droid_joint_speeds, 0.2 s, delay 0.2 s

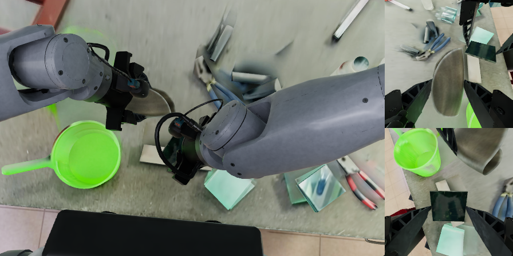R joints -6 -61 -45 -122 101 20 -31, 204 11 103, 5 36 -93, 89 -44 -12, 69. L joints 42 -28 -6 -114 -19 32 -36, 292 99 119, 6 -44 -90, -100 2 -8, 57. Camera 93 -16 903, 19 2 -98, 9 -100 0

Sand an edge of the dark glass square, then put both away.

[0.36, 0.30, -0.30, 0.09, -0.92, -0.34, 0.89, 0.65, 0.22, 0.17, -0.10, -0.31, -0.28, -0.15, 0.42, 0.79]
